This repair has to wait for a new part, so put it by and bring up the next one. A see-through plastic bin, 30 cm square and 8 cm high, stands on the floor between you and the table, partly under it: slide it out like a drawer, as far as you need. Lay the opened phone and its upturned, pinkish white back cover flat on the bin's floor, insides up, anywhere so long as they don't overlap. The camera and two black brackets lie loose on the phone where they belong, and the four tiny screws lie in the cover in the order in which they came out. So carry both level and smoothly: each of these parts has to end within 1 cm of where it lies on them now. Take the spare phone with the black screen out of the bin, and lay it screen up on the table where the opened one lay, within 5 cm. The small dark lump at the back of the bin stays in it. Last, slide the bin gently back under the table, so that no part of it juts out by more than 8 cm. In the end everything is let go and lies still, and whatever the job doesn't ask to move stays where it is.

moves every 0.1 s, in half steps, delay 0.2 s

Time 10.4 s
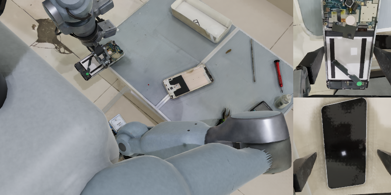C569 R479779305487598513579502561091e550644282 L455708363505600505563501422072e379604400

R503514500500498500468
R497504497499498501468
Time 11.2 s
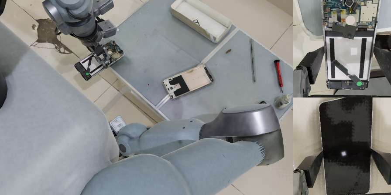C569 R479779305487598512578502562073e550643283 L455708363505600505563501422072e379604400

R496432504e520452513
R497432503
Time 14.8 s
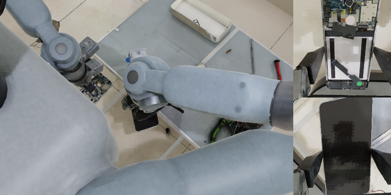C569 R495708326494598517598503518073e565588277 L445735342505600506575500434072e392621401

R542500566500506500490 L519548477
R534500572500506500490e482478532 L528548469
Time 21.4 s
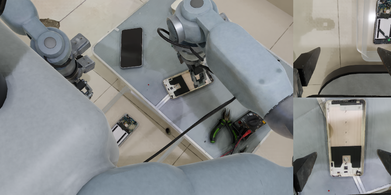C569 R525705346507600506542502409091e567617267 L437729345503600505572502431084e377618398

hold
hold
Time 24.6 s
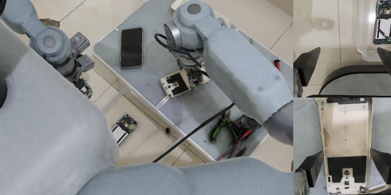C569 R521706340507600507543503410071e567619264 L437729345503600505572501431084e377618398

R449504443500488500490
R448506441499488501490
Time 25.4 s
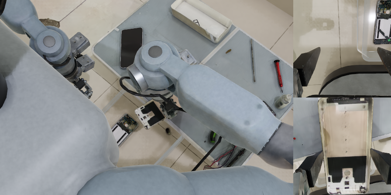C569 R502707317507600507555502417071e568619259 L437729345503600505572501431084e377618398

R448504441499490501490
R448506441499490501490e497488527
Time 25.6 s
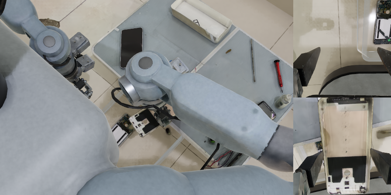C569 R496707311507599508559502419071e568619260 L437729345503600505572501431084e377618398

R457510452499490501490e499480534
R473514467500490500490
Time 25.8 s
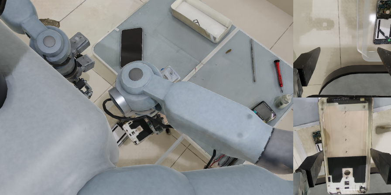C569 R492708306506600508560503420071e568619262 L437729345503600505572501431084e377618398

R481522480
R482530484e493502526
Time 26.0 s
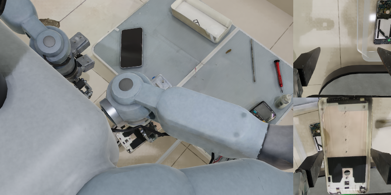C569 R489709303506599508563503422071e567618264 L437729345503600505572501431084e377618398

R485550489e491510527
R495566493
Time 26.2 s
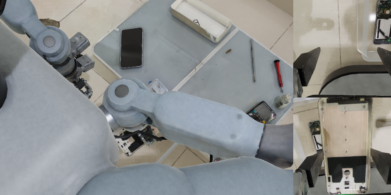C569 R487712302505600508563503423071e567618266 L437729345503600505572501431084e377618398

R497574494
R496576496
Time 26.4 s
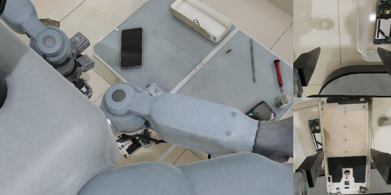C569 R487718302505599509564503423071e566620268 L437729345503600505572501431084e377618398

R494576497
R496576496
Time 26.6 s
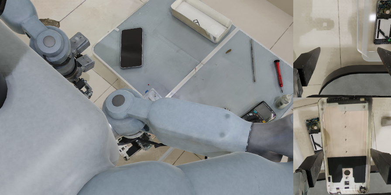C569 R486725302505599509564503423071e564624269 L437729345503600505572501431084e377618398

R496578496
R496576496
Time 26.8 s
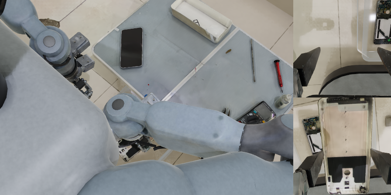C569 R485734302505599509563503423071e563629270 L437729345503600505572501431084e377618398

R496576496
R496576499e478556483
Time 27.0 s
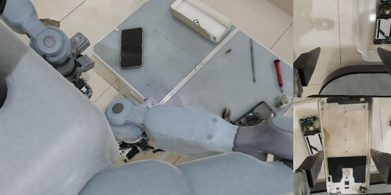C569 R485740302505599508563503423071e561632270 L437729345503600505572501431084e377618398

R497574497e478558477
R496576496
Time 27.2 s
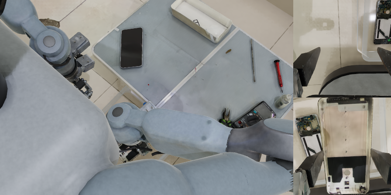C569 R485747302506599509564503423071e559637269 L437729345503600505572501431084e377618398

R497576497
R499574499
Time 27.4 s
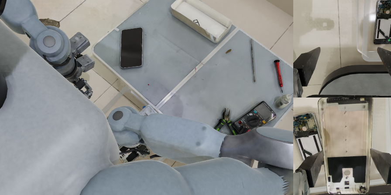C569 R484756302505600508563503423071e557643268 L437729345503600505572501431084e377618398

R500576494e474548481
R500578497e472550477
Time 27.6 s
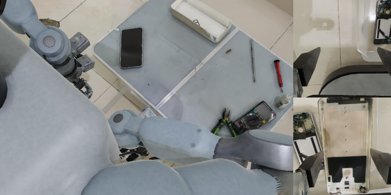C569 R484762302505600508563503423071e555646267 L437729345503600505572501431084e377618398

R500574494
R501558499
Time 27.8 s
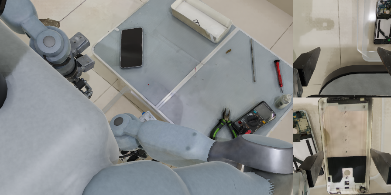C569 R484771302505600508563503423071e552651265 L437729345503600505572501431084e377618398

R501544499
R499532499
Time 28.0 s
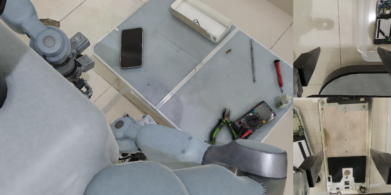C569 R484775302506600508563503423071e550653265 L437729345503600505572501431084e377618398

R499524499
R497514500500498500515
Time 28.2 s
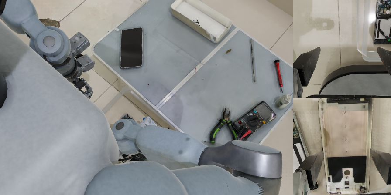C569 R484779302506600508563503422071e549655265 L437729345503600505572501431084e377618398

R497506500500498500515
R497502500500498500512
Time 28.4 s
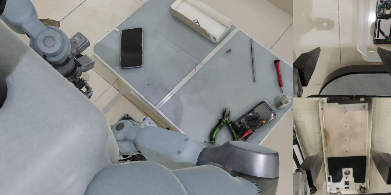C569 R485780302506600508563502422072e549655265 L437729345503600505572501431084e377618398

R497500497
R494478497496496504500e508494488
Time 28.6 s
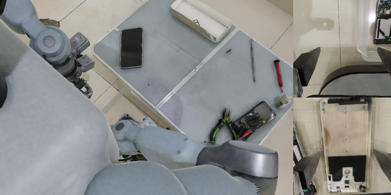C569 R484780302506600508563502423084e548655265 L437729345503600505572501431084e377618398

R490454496492494509500e518482487
R473446497492494509500
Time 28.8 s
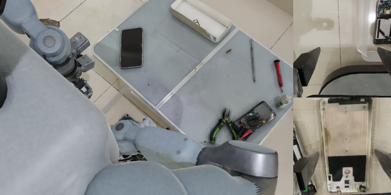C569 R484778301504600505565502424084e550654264 L437729345503600505572501431084e377618398

R456450495493494510500
R431448483489490515500
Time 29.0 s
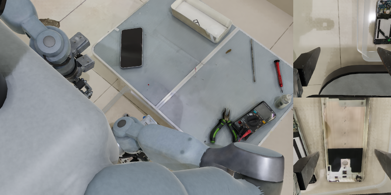C569 R481772300501600502566501425084e551653264 L437729345503600505572501431084e377618398

R421444479486490515500
R424448485489490515500
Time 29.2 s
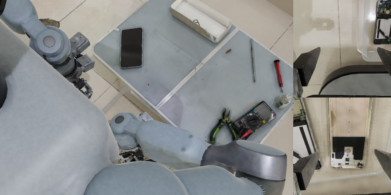C569 R474767297496600497569501427084e550653266 L437729345503600505572501431084e377618398

R436456487492492512500e489512506
R460470490493494507500e492510500
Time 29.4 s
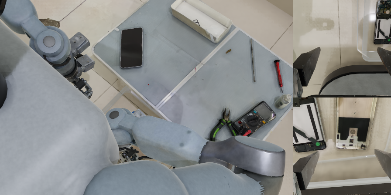C569 R468763296492599494571502429084e550653267 L437729345503600505572501431084e377618398

R467480494496496507500
R486490498
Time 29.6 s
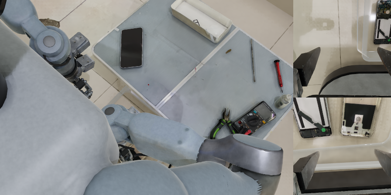C569 R463759295489599491572502431084e549654267 L437729345503600505572501431084e377618398

R493496499
hold
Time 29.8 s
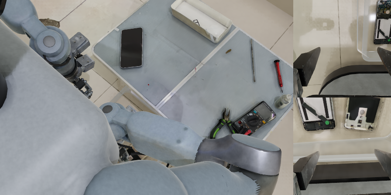C569 R462759295488599491572502431084e549654268 L437729345503600505572501431084e377618398

hold
hold
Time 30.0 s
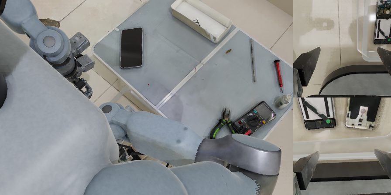C569 R462758294488599491573502431084e548654268 L437729345503600505572501431084e377618398

hold
R491500492
R484500482
R469504466497500503500
R457508452493500505500
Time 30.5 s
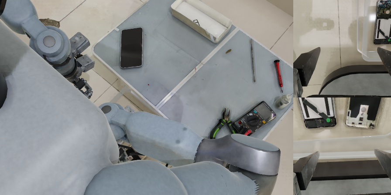C569 R461758293488599491572503431084e548655267 L437729345503600505572501431084e377618398

R467514465
R482520481
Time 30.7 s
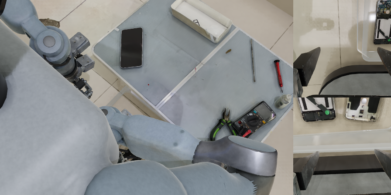C569 R457759289486598489572502431084e546657267 L437729345503600505572501431084e377618398

R497534494
R498544496
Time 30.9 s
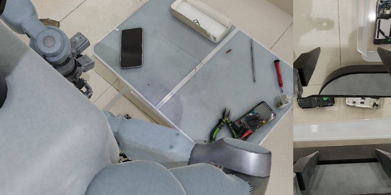C569 R455761287486598488572502431084e545659267 L437729345503600505572501431084e377618398

R509536505501500499500
R516522512504500496500
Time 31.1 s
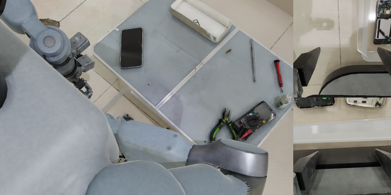C569 R454765287486598488572502431084e544660266 L437729345503600505572501431084e377618398

R519510520505500494500
R521502522505500494500
